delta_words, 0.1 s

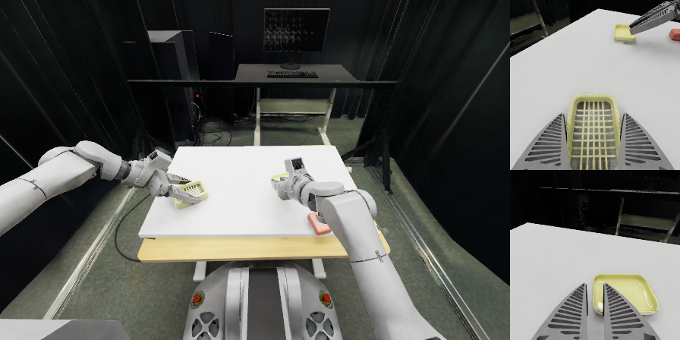R 86 550 564, -24 57 78, 95 0 30, 28. L -238 578 535, 59 73 34, 49 0 -87, 99. Base. Camera 604, 0 66 75, 100 0 0

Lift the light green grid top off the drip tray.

R down 6 near 1 tipaway 0 close 1 L open 14 B500500500
